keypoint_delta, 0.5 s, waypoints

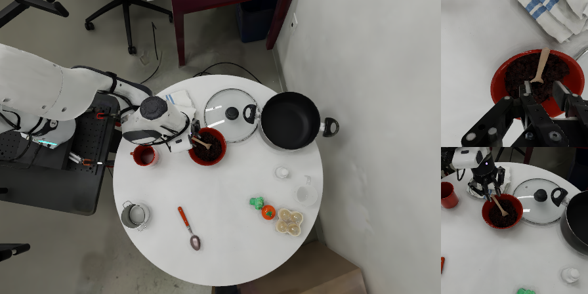R -107 921 156, 22 97 -9, 47 -2 88, 31. Camera 1026, -1 99 14, 100 1 0

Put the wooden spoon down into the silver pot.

R490492510496501504488503497
